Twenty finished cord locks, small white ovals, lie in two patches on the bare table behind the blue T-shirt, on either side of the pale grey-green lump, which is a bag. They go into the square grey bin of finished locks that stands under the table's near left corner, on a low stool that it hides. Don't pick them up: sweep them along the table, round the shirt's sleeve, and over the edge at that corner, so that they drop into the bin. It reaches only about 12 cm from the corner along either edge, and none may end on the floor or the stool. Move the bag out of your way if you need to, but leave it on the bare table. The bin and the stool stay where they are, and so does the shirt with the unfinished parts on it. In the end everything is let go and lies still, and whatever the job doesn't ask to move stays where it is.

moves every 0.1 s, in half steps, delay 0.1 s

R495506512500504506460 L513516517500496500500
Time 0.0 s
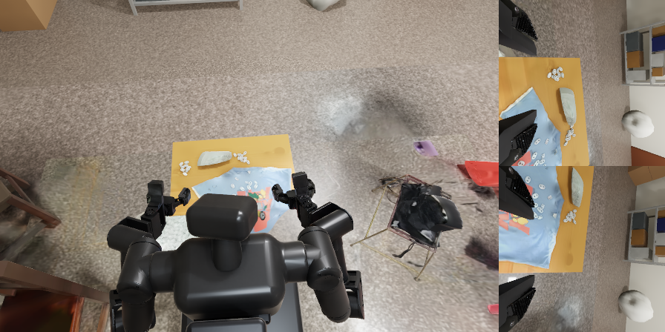C561 R533775387482558580597497523082e567764271 L421775381507557582600499492082e407765261

R491512523499508512460 L524532534498492500500
R486516527499510516460 L537542542498494498500
R486516527497512516460e493506512 L537538544500494498500e490506533
R486518527497512516460e503502514 L537540542498492500500e486506535
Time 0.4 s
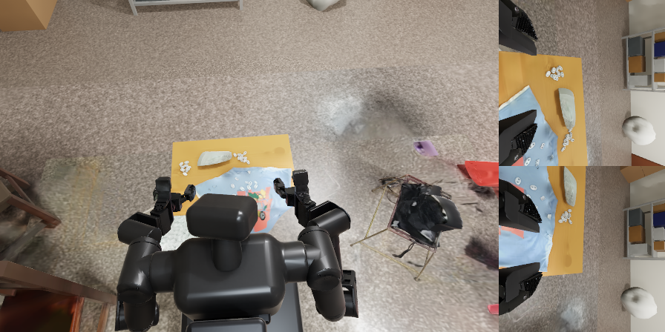C561 R531777391482557580598506518044e563766273 L425781388502557582600499498082e410767264

R490518531499510516461 L537542542496494500500
R486518527497510516473 L539540545498494500500
R484518527497510516488 L535538544500492500500
R484516529499510516500e507500510 L537540542498494500500
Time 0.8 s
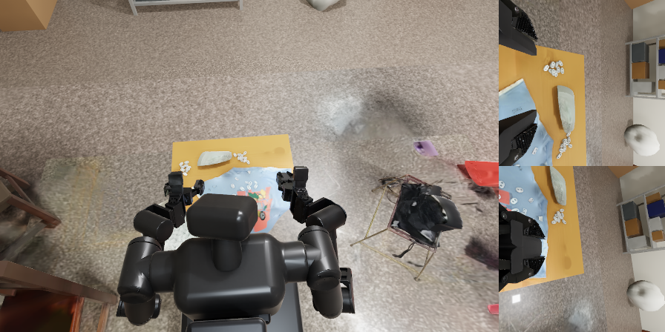C561 R529781397483556581598516510000e562767275 L431789396497558581600499504082e410769272

R486516527499510516500e519496509 L537540544498494500500e507508545
R488522525497510514500 L535538546498492500500e503506546
R484520527497510516500 L535540544498492500500
R484516529499510516500e501502514 L535538544500492500500
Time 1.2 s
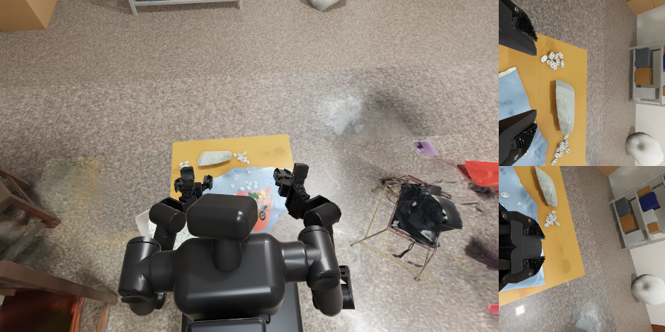C561 R527783401483555582597526503000e561768277 L436797403493559580600500510082e413770279

R486516529499510516500e513500515 L535538544500492500500
R486520525497510514500 L535538544498492500500e509500551
R484520525497510516500 L535538544498492500500e503498556
R484516527497510516500e501502518 L533538546498494500500
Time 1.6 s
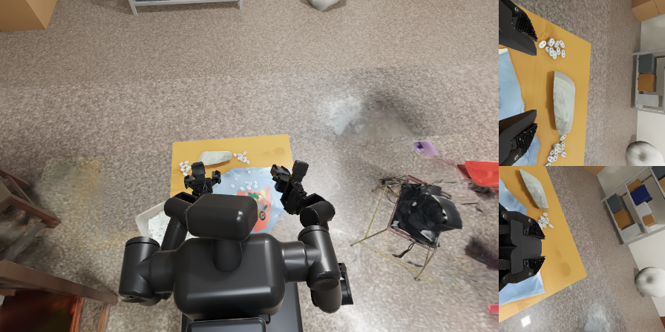C561 R525787408483554583593537495000e560768280 L443806413487560579599499517082e418771288

R486516529497510516500e513500521 L533540544498494500500
R486518529499510514500 L535536544500492500500
R484520527499510514500 L533536544500492500500e515490557
R482518527497510516500e501502518 L527538544498494500500e502486562
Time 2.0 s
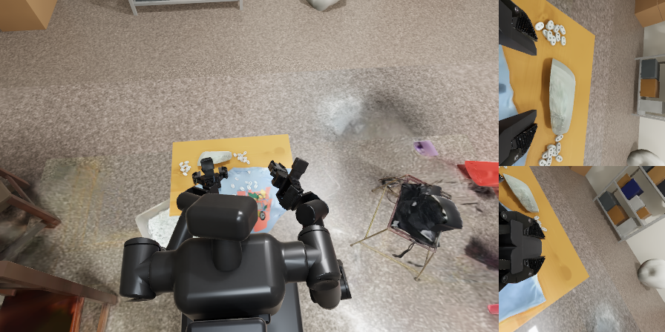C561 R522790413484553583587547487000e559769283 L450814421483561577597499523082e423771297

R484516527497510516500e513500523 L513540547498496502500
R488518527499510514500 L503540548
R484520525499510516500 L497542550
R484518527497510516500e499502522 L491524552e486478557
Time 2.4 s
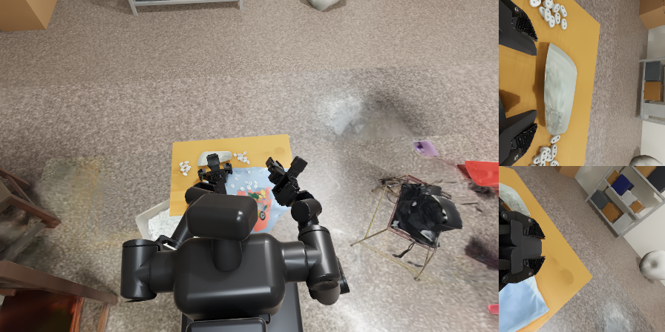C561 R520792418484552584581555481000e558770286 L452822429481562576597500525082e425769306

R484516529497510516500e508500527 L493506550e480474561
R486516529499508514500 L491490556
R482518527499508514500 L493492554
R484518527497510516500 L497494554
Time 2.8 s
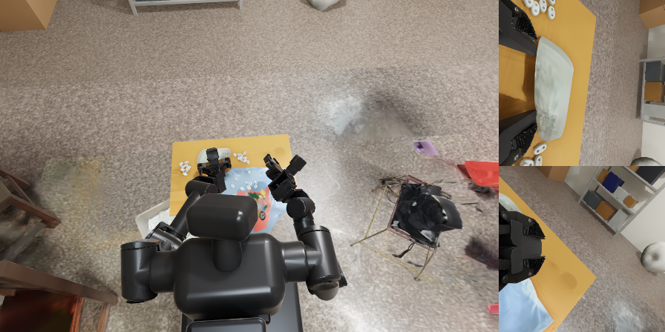C561 R518795424485551585573563475000e557770290 L450825439480562576597500525082e424764317

R484516527497512516500e502498528 L497494554e505468554
R486516527499512516500e514496531 L493492554e503464556
R486518527499508512500 L491492554
R480518525497508514500 L501472514
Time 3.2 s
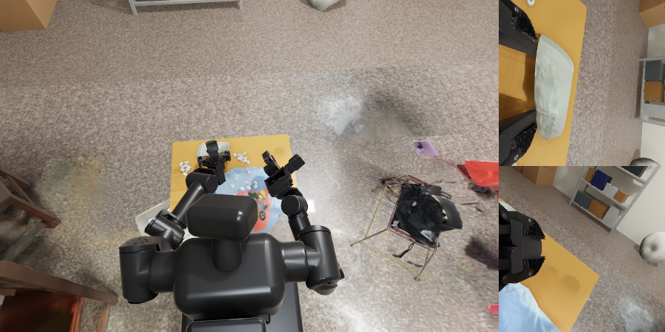C561 R515799430486550585562572468000e555770295 L449825449480562576597500525082e425759327

R484514525497510514500 L514450475
R489510517499506510500e512496525 L512462467e457512477
R491512519499506512500e520494527 L478486475496490498460e462502494
R490514525499508512500 L447490483492480498460
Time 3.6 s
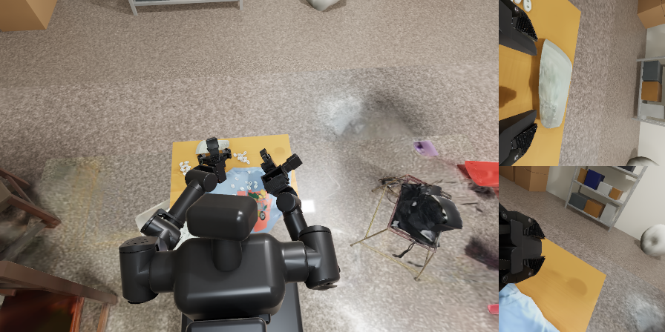C561 R513801435487550586553576464000e552771299 L450819447479563575596499527081e422759326

R480516527499510516500 L436482490490476493460
R482516527497510516500e490496531 L436484490490476493460
R486518527497510516500e500494534 L435488488490476493461
R488516529499510512500 L437490486488476493471e477490509
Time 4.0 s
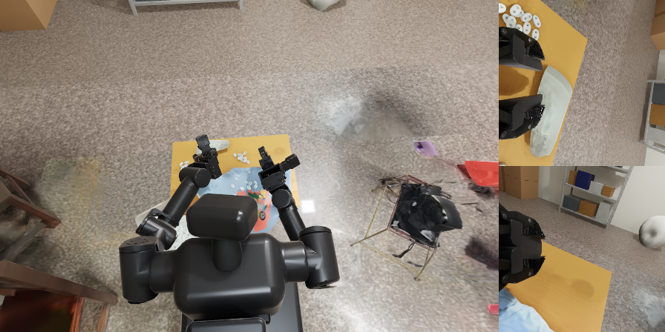C561 R511804440487549586542581460000e550770304 L438816444470569566591499542033e418758327

R482518527499510514500 L435490484488474493482e473488510
R482516527497510516500e486494531 L432486490490476495493
R488516529497510516500e494492536 L436486490490476493500
R488514529499510512500 L433486488490474493500
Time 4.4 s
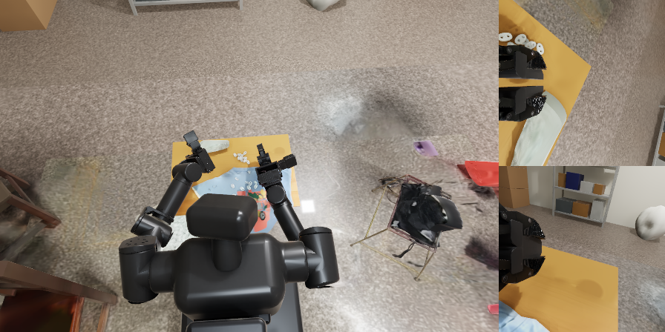C561 R508807446488549586530585456000e547769310 L426815440463575555582499557010e414756328

R484518527499510514500 L434490490490478495500
R482518527499510516500e484490533 L434494490492480496500
R492516530497512516500e494488538 L434502494496488498500
R490514529499510512500 L434510496e460490498
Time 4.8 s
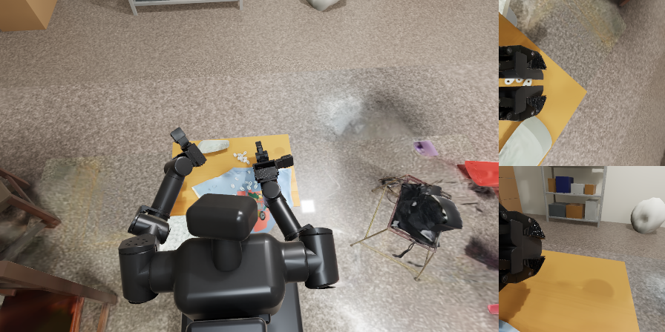C561 R506810450489548587518587454000e544768315 L415814438459579545574500568010e413755330

R484514529499510514500 L432518496e456490495
R484516525497510514500 L436516496
R495508518498506508500e502488528 L462508498
R497520512e514488527 L484520501
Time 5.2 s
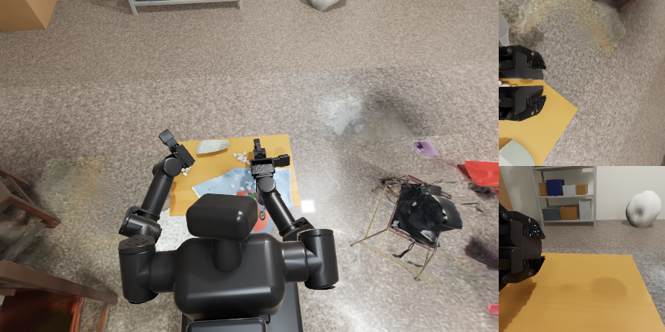C561 R503813456491548587507587452000e539766321 L402816437458580544572500569010e405753328

R498530508 L496532504
R492534503 L496532502
R494528504 L500520504
R492520503e505490520 L498516504
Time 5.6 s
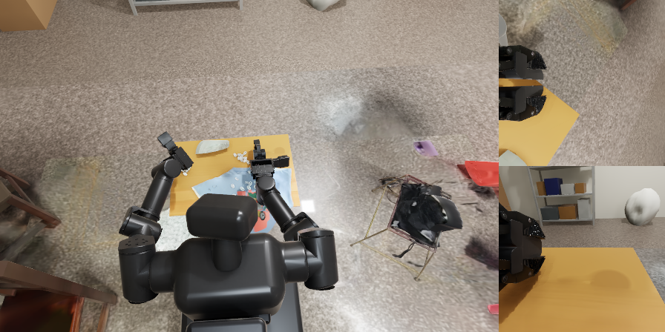C561 R503818458491549587505587452000e539764325 L400821437458580543572500569010e406753329

R494514502e513490519 L500510504
R498510502 L500508504
R498510502 L502510504
R500514500 L502512502
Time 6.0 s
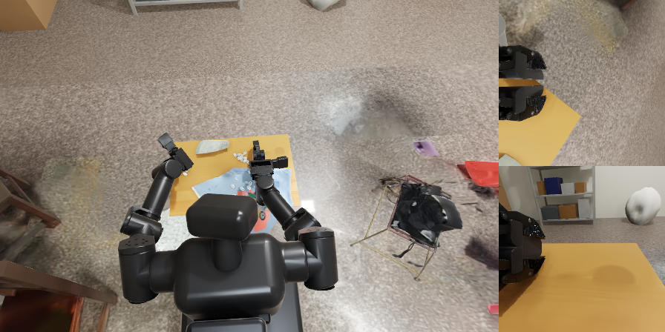C561 R502821458491549587505587452000e540762328 L399824438458580543572500569010e406753329

R496512500 L502512502
R496512500e509492515 L502512500
R496512498e511492513 L502512496e494494504
R498512494 L502512494e494494504
